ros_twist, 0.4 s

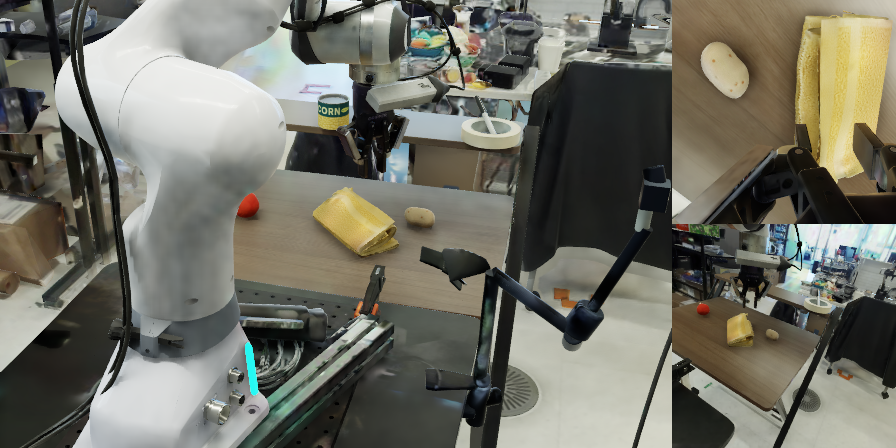R 657 -19 131, -1 0 -100, -77 64 0, 36. Camera -619 -371 732, 83 28 -48, 31 -95 0

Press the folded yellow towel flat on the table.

twist: {linear: {x: 0.001, y: 0.000, z: -0.064}, angular: {x: 0.00, y: 0.00, z: 0.00}}
gripper: {position: 0.036}
